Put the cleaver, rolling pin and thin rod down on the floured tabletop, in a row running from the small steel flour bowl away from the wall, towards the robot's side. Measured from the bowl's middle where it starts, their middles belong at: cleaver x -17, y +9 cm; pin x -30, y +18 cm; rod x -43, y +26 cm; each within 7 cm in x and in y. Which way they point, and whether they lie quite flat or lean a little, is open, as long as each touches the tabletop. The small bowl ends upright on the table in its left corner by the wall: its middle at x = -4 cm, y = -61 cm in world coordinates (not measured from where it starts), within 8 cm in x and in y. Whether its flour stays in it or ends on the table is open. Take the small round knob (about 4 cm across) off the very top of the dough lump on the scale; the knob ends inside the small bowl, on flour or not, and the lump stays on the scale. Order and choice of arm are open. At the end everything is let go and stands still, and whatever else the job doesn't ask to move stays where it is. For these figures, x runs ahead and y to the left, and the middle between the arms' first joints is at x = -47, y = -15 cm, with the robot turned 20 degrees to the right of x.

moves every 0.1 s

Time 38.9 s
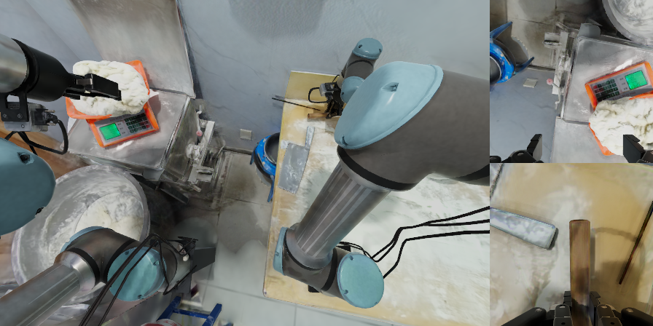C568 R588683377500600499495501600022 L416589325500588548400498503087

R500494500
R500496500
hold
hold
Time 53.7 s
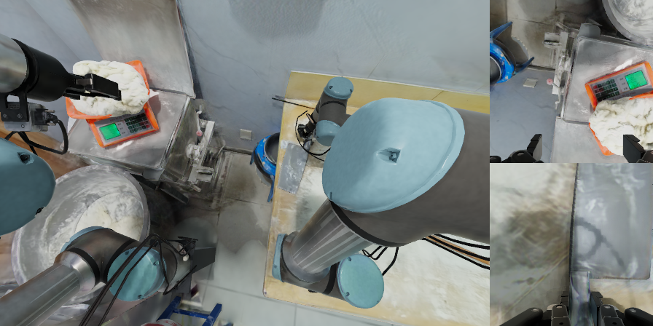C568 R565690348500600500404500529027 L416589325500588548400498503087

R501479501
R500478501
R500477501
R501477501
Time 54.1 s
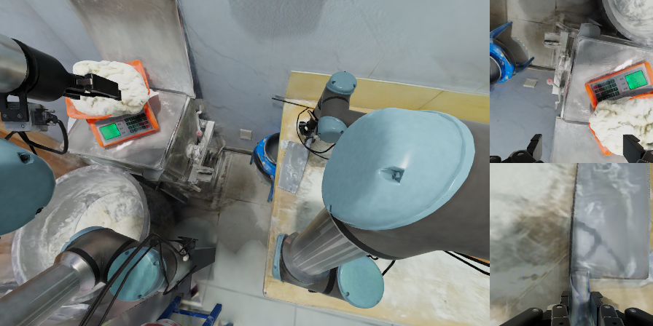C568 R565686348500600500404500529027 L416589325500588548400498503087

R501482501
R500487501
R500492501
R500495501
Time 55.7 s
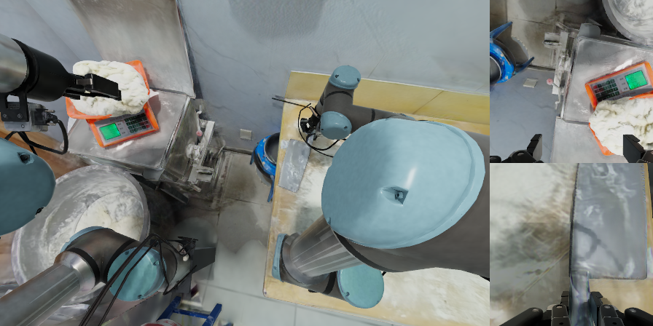C568 R566682348500600500404500528027 L416589325500588548400498503087

R520501498500492500490
R526501497500490500490
R532501496500488500490
R537501494500486500490
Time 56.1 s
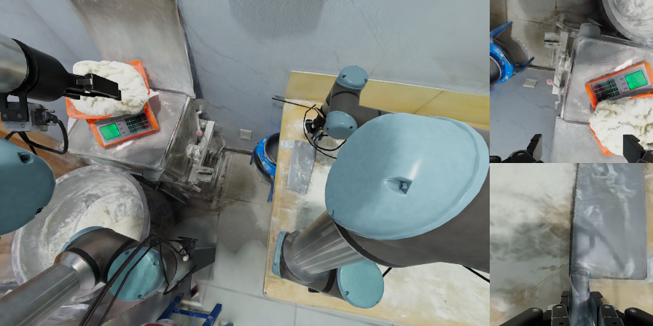C568 R570682348500600500402500522027 L416589325500588548400498503087

R542500493500484500490
R547500491500482500490
R551500489500480500490
R555500487500478500490
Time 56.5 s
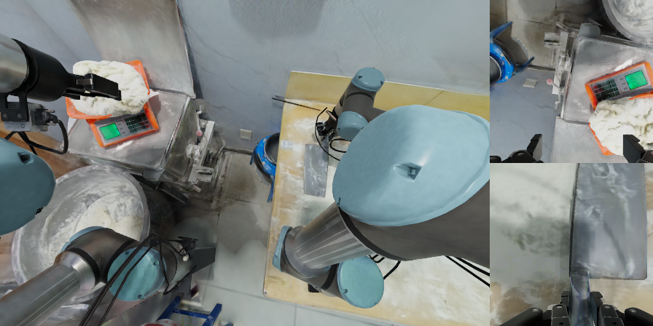C568 R582682346500600500400500506027 L416589325500588548400498503087

R558500484500477500490
R560500482500475500490
R562500479500474500490
R563500476500473500490
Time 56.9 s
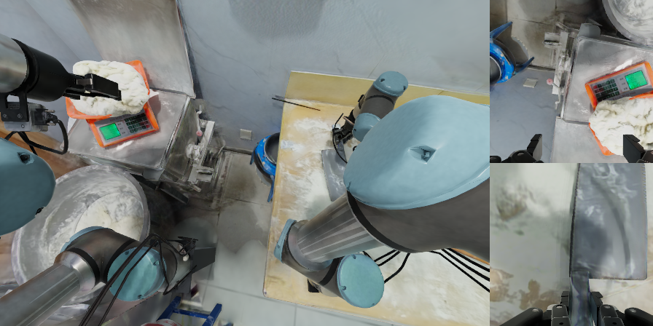C568 R596682342500600500401500485027 L416589325500588548400498503087

R564500474500472500490
R565500471500472500490
R565500468500471500490
R564500465500471500490
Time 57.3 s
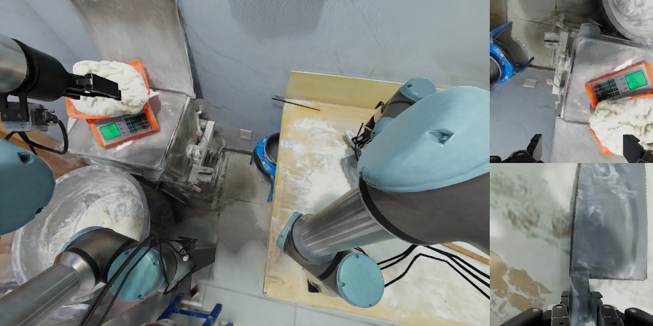C568 R612682335500600500407500462027 L416589325500588548400498503087

R563500462500471500490
R562500460500471500490
R560500458500471500490
R558500456500471500490
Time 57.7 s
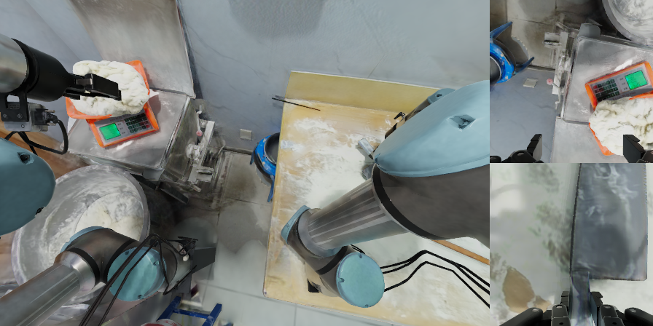C568 R627681326500600500419500441027 L416589325500588548400498503087

R555500455500471500490
R553500454500471500490
R550500453500472500490
R547500453500473500490
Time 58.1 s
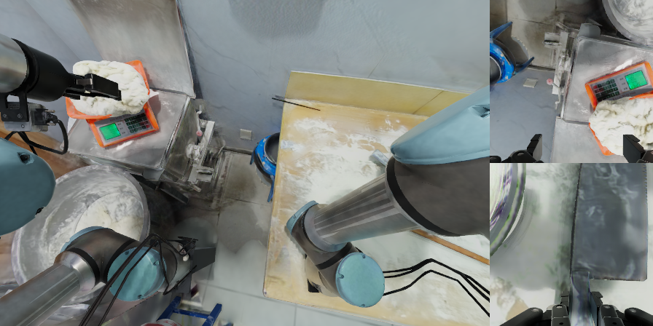C568 R640681315500600500436500423027 L416589325500588548400498503087

R544500453500474500490
R540500454500475500490
R537501455500476500490
R533501457500477500490
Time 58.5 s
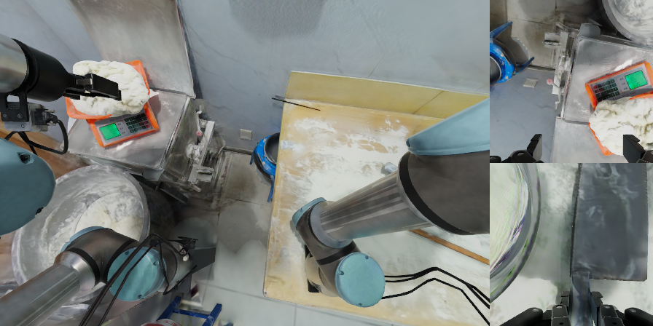C568 R650681304500600500453500412027 L416589325500588548400498503087

R530501459500479500490
R526500461500480500490
R523500464500482500490
R520500468500484500490
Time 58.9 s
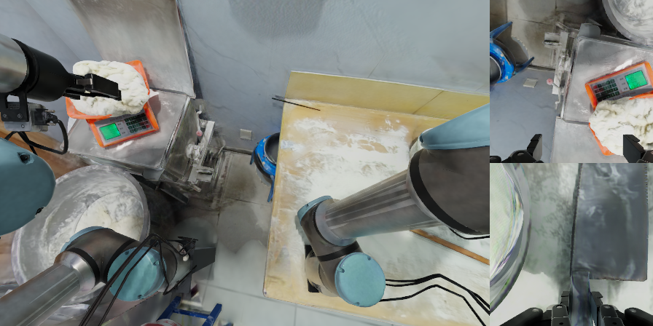C568 R656681295500600500469500405027 L416589325500588548400498503087

R517500472500486500490
R514501477500489500490
R510501481500491500490
R507501486500494500490
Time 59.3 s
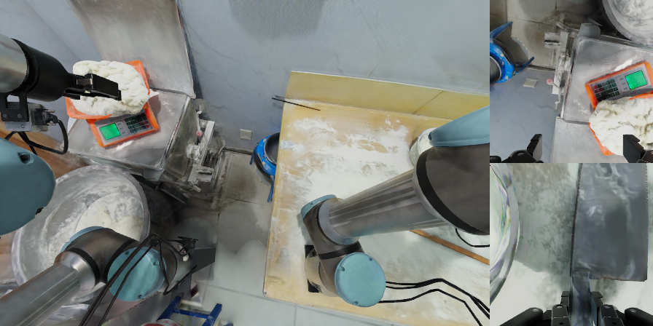C568 R660681289500600500479500402027 L416589325500588548400498503087

R504500491500496500490
R502500495
R501500497
hold
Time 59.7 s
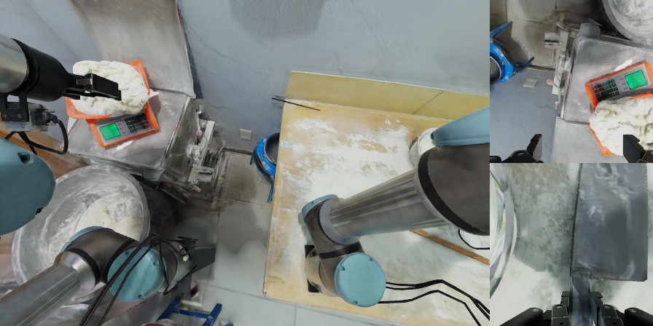C568 R660681288500600500481500402027 L416589325500588548400498503087

hold
hold
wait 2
R500506500
R500511500
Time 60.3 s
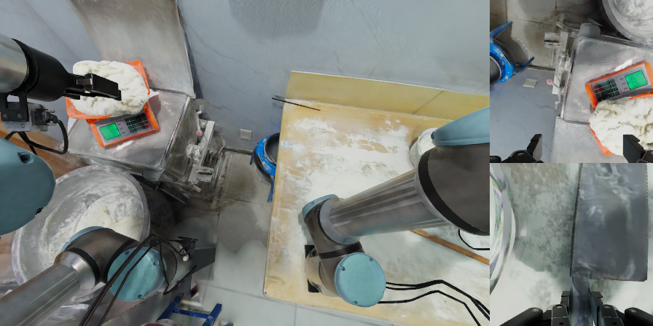C568 R660682287500600500482500402027 L416589325500588548400498503087

R500516500
R500520500
R500521500
R500522501
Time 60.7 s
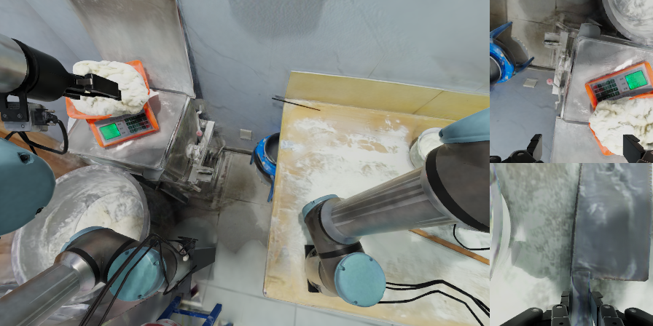C568 R660685287500600500482500402027 L416589325500588548400498503087

R500520501
R500517501
R500513501
R500510501
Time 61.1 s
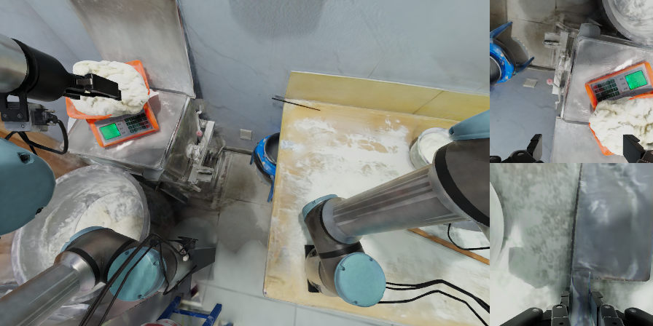C568 R661690287500600500482500402027 L416589325500588548400498503087

R500507500500500500515
R500505500500500500515
R500503500500500500516
R500502500500500500515
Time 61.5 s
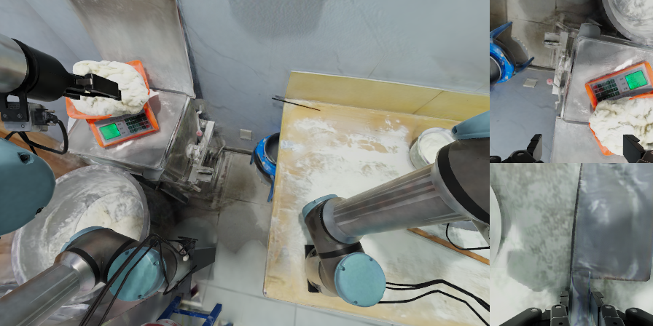C568 R661691287501600500482500402028 L416589325500588548400498503087

R500496501500500500514
R500490501
R500485501500500501507
R500479501500500500507
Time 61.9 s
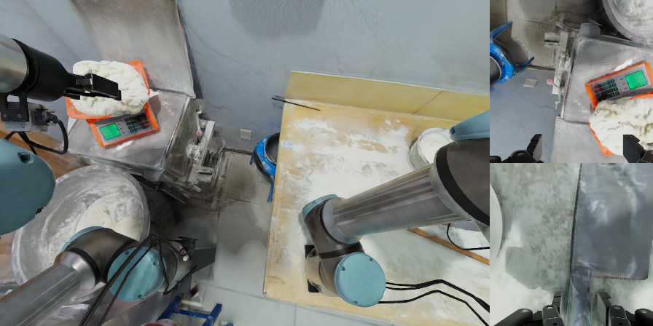C568 R660690287500600500482500402042 L416589325500588548400498503087

R500477501500500500512
R500476500500500500512
R500476500500500500507
R500476501500500500505
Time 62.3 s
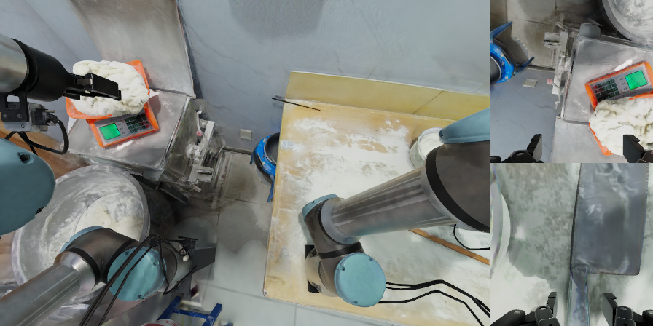C568 R660685287500600500482500402052 L416589325500588548400498503087

R501476501
R501476501
R501476501
R500475501
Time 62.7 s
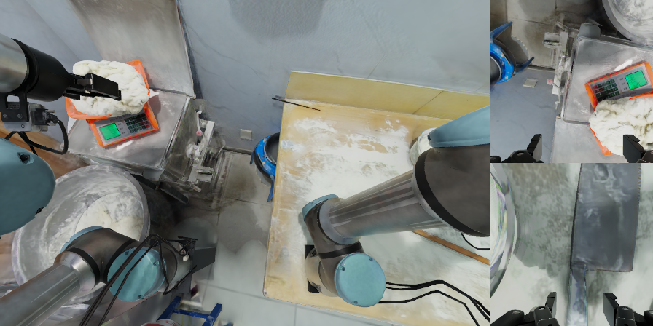C568 R660679287500600500482500402054 L416589325500588548400498503087

R500475500
R500475500
R500476500
R500476501
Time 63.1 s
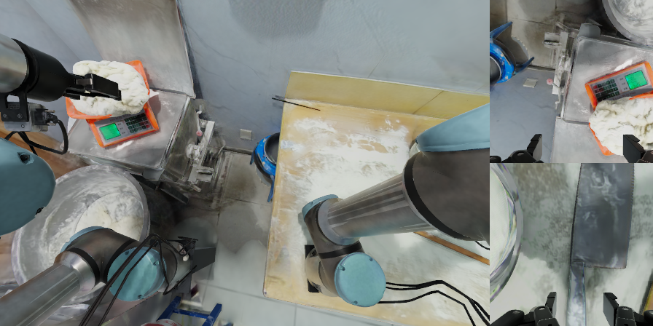C568 R660674287500600500482500402054 L416589325500588548400498503087

R501476501
R501476501
R500475501
R500475501
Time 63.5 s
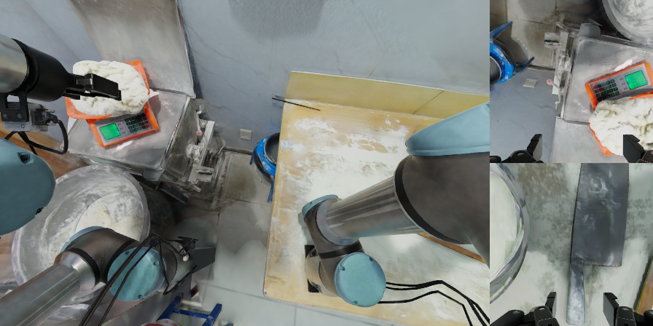C568 R660668287500600500482500402054 L416589325500588548400498503087

R500481500
R500486500
R500492500
R500495501
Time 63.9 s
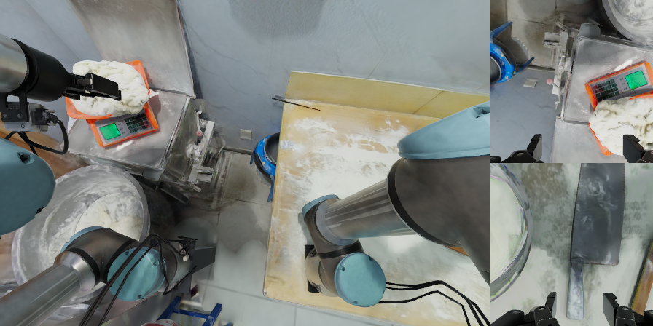C568 R660665287500600500482500402054 L416589325500588548400498503087

R500497501
R500498501
R500498501
hold
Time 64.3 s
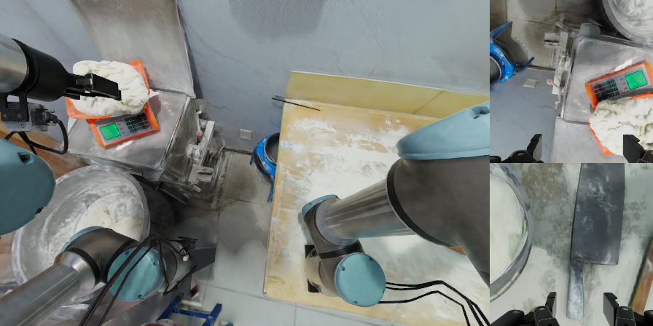C568 R660664287500600500482500402054 L416589325500588548400498503087

hold
hold
R500501503
R500502513500500498500
R498504528500501496500
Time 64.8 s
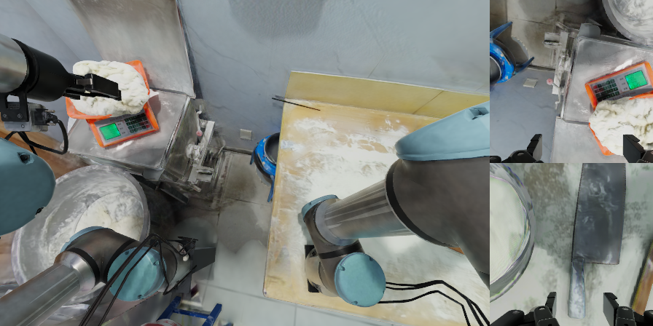C568 R660664289501600500482500402054 L416589325500588548400498503087

R495507547501501494500
R490509567502502492500
R482511587504503490500
R471513605506503488500
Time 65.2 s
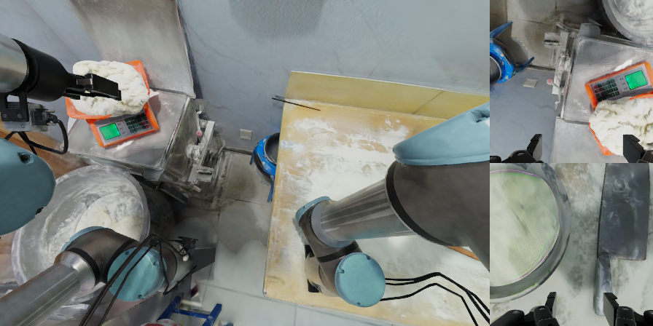C568 R658665303507600501480503402054 L416589325500588548400498503087

R457515621508503487500
R462512596507503490500
R449513604509503490500
R433513611512503491500
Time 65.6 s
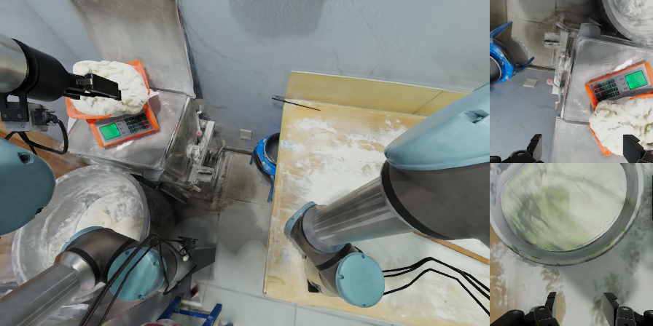C568 R649668329517598507478511403054 L416589325500588548400498503087

R443511589510502493500
R424512598513502493500
R405513603516502494500
R420511581513502496500
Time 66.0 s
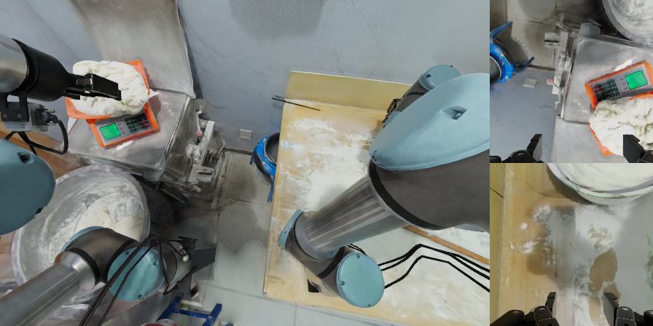C568 R632671354523596517478522405054 L416589325500588548400498503087

R401512586516502497500
R385512584518502499500
R405510566515502500500
R390511565516501502500
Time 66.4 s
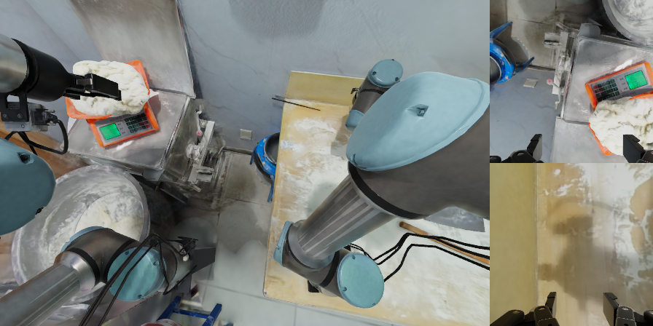C568 R608673374525592529477535409054 L416589325500588548400498503087

R381511559517501503500
R404509544513501503500
R396509540514501504500
R395509534514500506500
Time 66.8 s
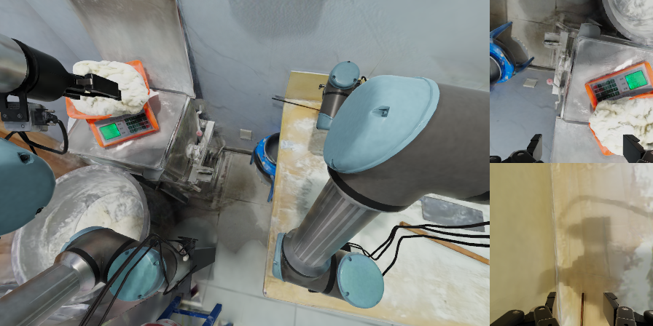C568 R586675385524589539475545414054 L416589325500588548400498503087

R396508529513500506500
R405508522512500506500
R426506515509500505500
R451505508506500504500
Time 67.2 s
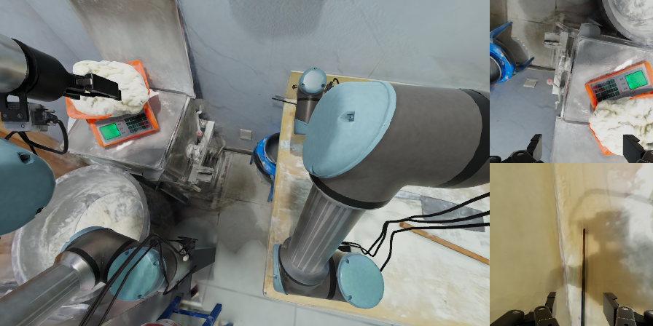C568 R560677393519585549473553420054 L416589325500588548400498503087

R472504504503500502500
R486503502
R494502501
R498502500
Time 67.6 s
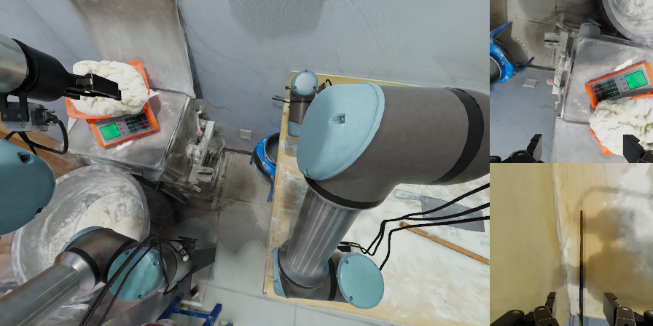C568 R555677394518584551472554421054 L416589325500588548400498503087

hold
hold
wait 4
R501503502500500500485
R502505505500500500485
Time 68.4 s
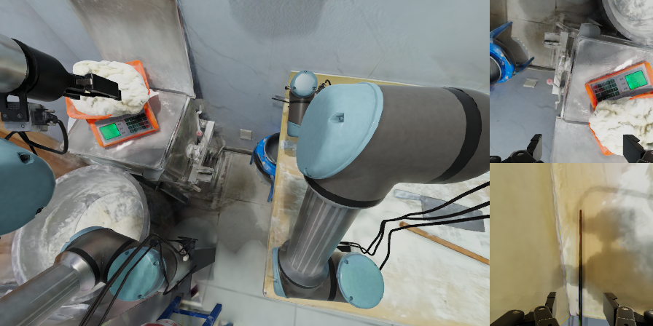C568 R555678394518584551472554421054 L416589325500588548400498503087

R503509509500500500469
R504511513500500500469
R505513515500500500464
R506515516500500500469
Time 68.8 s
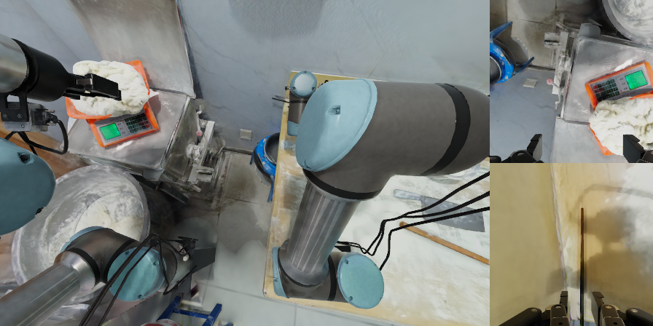C568 R556680396518584551472554421026 L416589325500588548400498503087

R505512513501500500479
R505513514501500500477
R505513514501500500487
R504510512500500500492
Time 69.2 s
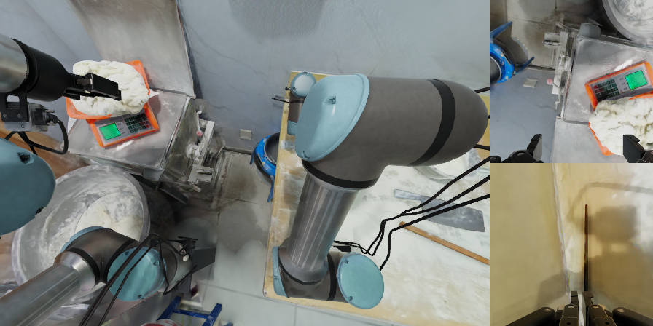C568 R557684399518584551472554421005 L416589325500588548400498503087

R504511513500500500492
R504512513
R504512513
R504512513
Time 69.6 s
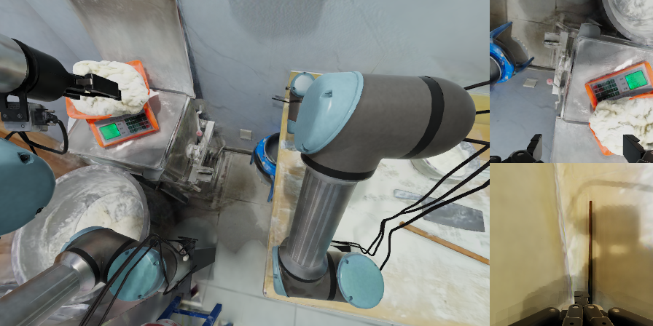C568 R558687402519584551472554421000 L416589325500588548400498503087

R503512510
R503513507
R502512504
R501511503
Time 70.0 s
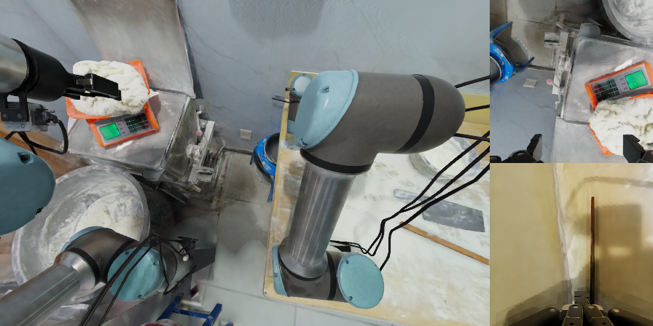C568 R558690404519584551472554421000 L416589325500588548400498503087

R501508502
R500506502
R500505501
R500505500
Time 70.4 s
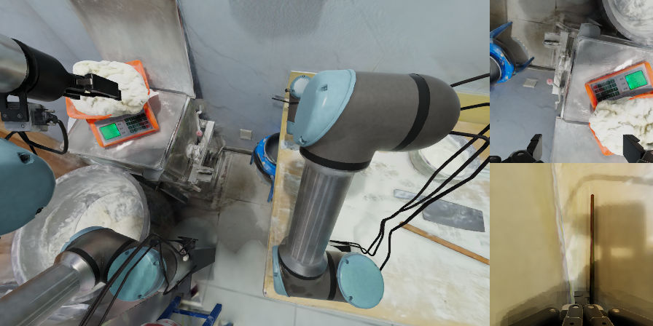C568 R558691404519584551472555421000 L416589325500588548400498503087

R499504494
R497504489
R495504483
R493504479
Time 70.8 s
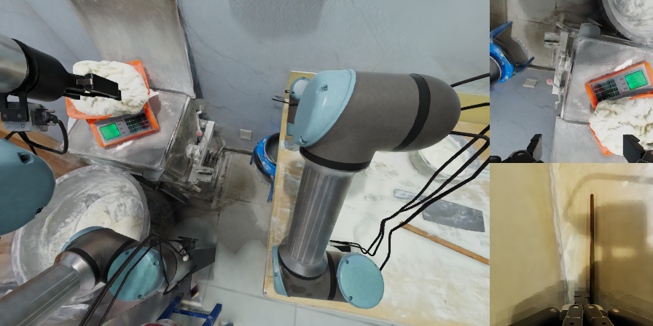C568 R558691403519583552472555421000 L416589325500588548400498503087

R492503477
R491503476
R500500500500500500500
R500500500
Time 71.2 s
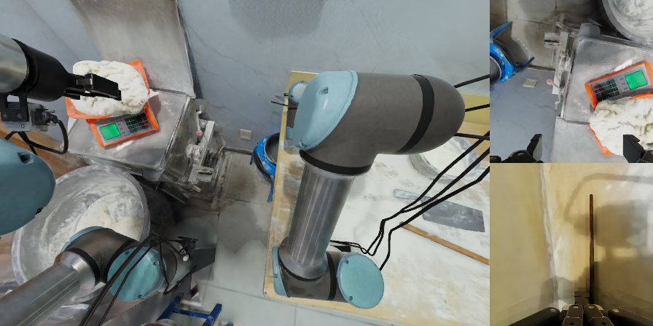C568 R557691399519583552472555421000 L416589325500588548400498503087

R503500508
R503500508
R502500507
R502499505
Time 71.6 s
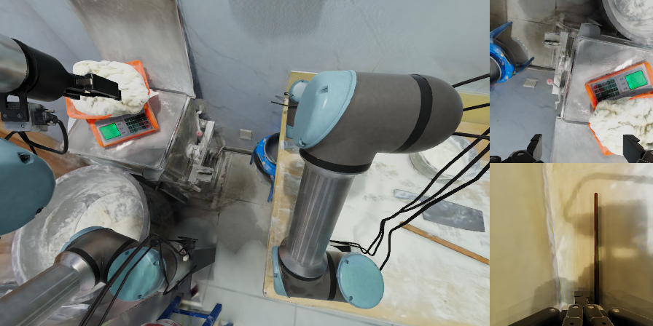C568 R558692401519583552472555421000 L416589325500588548400498503087

R501499503
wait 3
R500499499
R499499498499500501500
R498499495
R498499493
